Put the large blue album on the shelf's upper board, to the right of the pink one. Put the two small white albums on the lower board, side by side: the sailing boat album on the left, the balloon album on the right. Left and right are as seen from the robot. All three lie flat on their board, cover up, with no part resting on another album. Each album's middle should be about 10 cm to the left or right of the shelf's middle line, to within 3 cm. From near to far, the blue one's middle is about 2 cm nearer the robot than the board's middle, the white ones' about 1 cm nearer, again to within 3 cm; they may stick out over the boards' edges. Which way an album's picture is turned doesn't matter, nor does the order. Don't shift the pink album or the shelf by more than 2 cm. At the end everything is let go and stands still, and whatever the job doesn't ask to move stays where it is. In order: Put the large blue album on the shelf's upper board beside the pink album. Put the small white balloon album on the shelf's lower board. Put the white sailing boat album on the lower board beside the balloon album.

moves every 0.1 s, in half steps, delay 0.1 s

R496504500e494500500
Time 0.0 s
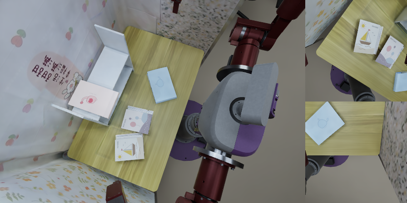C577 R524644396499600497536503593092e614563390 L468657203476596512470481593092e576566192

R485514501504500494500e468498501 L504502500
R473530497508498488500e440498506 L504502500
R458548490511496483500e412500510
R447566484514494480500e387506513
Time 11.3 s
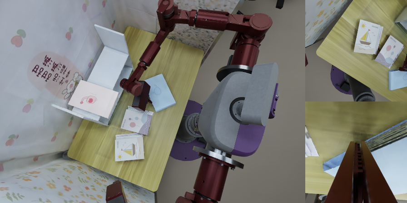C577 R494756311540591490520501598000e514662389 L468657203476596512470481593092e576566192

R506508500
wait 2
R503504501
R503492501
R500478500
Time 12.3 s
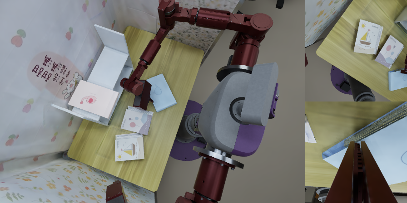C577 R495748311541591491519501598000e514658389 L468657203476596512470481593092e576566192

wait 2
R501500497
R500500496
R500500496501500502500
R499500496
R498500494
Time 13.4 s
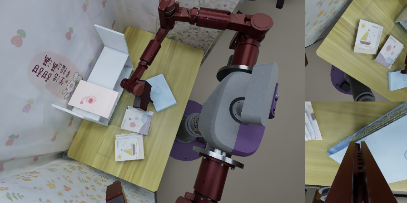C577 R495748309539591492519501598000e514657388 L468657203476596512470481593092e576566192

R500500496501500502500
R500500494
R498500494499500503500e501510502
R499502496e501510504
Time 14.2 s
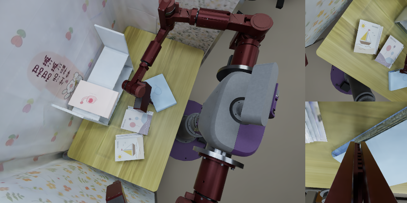C577 R495749307537593492519501598000e514658388 L468657203476596512470481593092e576566192

R500500494501500502500
hold
R499502498
hold
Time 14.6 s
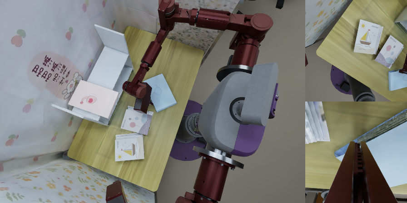C577 R495749306536593493519500598000e514658387 L468657203476596512470481593092e576566192

R499504496501500502500
R499504496e501512504
R500502496e501514504
R500504496499500503500
R499504498
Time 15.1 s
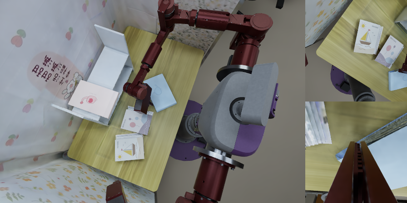C577 R494750305534594493519500598000e514659387 L468657203476596512470481593092e576566192

R499502498
R500502496
R500504496
R499504496501500502500
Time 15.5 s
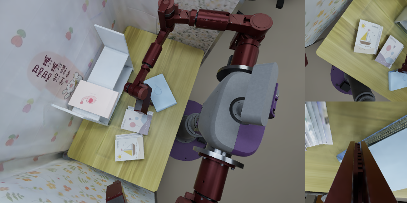C577 R494750305534594493519501598000e514660387 L468657203476596512470481593092e576566192

R499504496
R499504496
R499502496501500502500
R501502497
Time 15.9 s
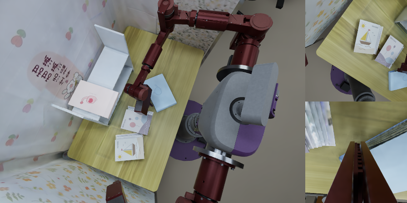C577 R494751304533594493519501598000e514660386 L468657203476596512470481593092e576566192

R499504498e501514502
R499504496501500502500e503516501
R500504496
R500502496
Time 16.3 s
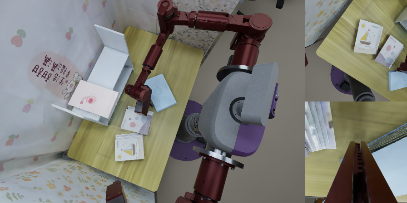C577 R494752304532595494519500598000e514662386 L468657203476596512470481593092e576566192

R501504497501502502500
R499504496
R499502496
R500502496
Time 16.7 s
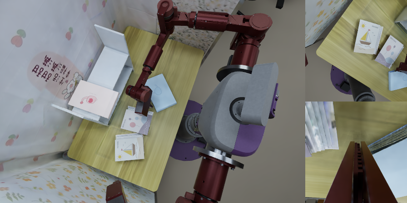C577 R494752303531595494520500598000e514662385 L468657203476596512470481593092e576566192

R499502498499500503500
R500504500
R500504500
R500504500e501516497
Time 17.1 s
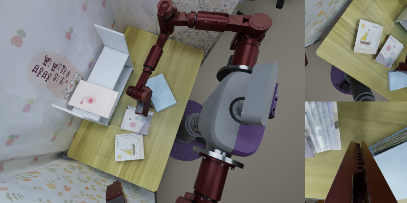C577 R494753302530595493520501598000e514663385 L468657203476596512470481593092e576566192

R500504500e501518497
R500506500
R500506500
R500506500
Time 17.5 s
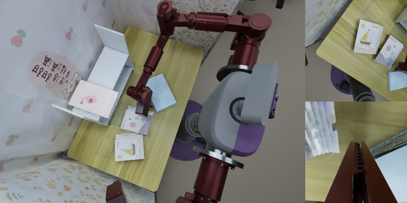C577 R494754302530595493520501598000e514665385 L468657203476596512470481593092e576566192

R500504500
R500504500
R500504500
R500504500
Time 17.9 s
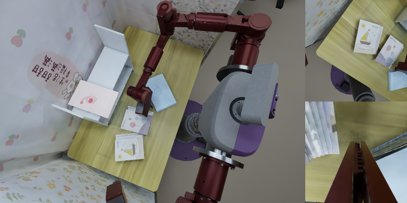C577 R494755302530595493520501598000e514665385 L468657203476596512470481593092e576566192

R500506500
R500506500
R500504500
R500504500e501516497
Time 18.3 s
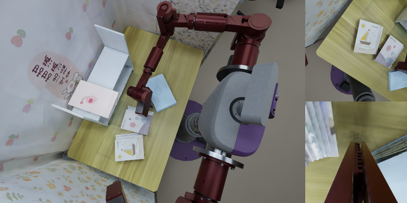C577 R494756302530595493520501598000e514666385 L468657203476596512470481593092e576566192

R500504500e501518497
R502506499
R500506500
R500504500
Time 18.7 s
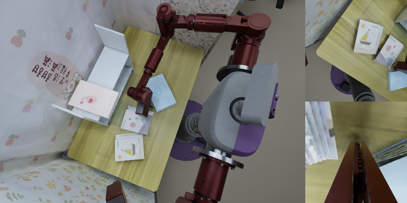C577 R494757302530595493520501598000e514668385 L468657203476596512470481593092e576566192

R500504500
R500504500
hold
hold
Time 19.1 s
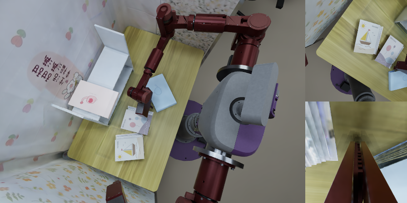C577 R494757302530595493520501598000e515669386 L468657203476596512470481593092e576566192

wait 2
R511500502
R524500506
R526500507
R526500507
R519500505
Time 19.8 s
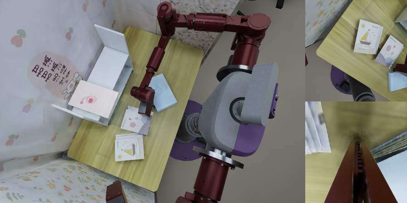C577 R499758303530595493520501598000e515669388 L468657203476596512470481593092e576566192

R519500504
R525500503
R527500504
R527500504
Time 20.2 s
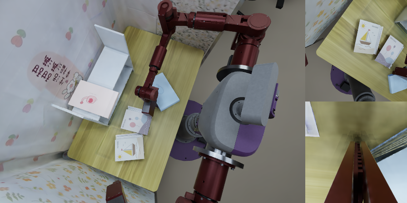C577 R504758304530595493520501598000e516669391 L468657203476596512470481593092e576566192

R528502506
R527502504
R527500504
R517500504
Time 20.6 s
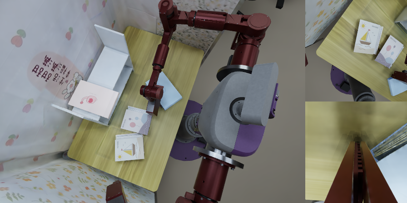C577 R511758305530595493520501598000e517669394 L468657203476596512470481593092e576566192

R517500506
R523500508
R528500511
R528500511
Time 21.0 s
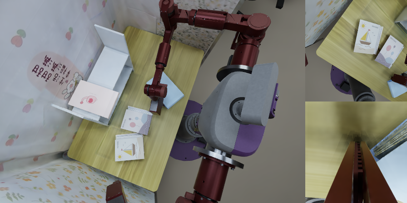C577 R516758306530595493520501598000e518669397 L468657203476596512470481593092e576566192

R526500512
R525500510
R525500510
R518500508
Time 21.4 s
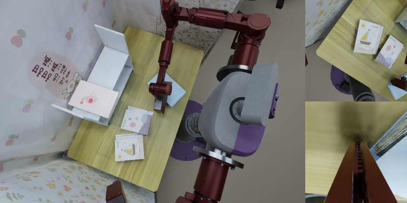C577 R521758308530595493520501598000e519668400 L468657203476596512470481593092e576566192

R514500509
R520500514
R524500517
R523500515
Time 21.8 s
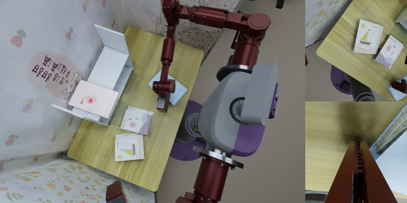C577 R525758310530595493520501598000e521668403 L468657203476596512470481593092e576566192

R524500517
R524500517
R524500517
R517500511
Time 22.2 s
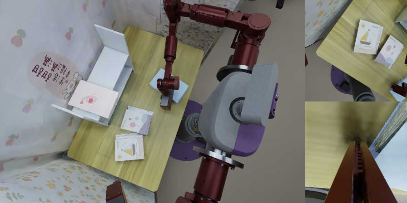C577 R530758314530595493520501598000e523668407 L468657203476596512470481593092e576566192

R515500511
R519500516
R521500520
R521500520e506482515
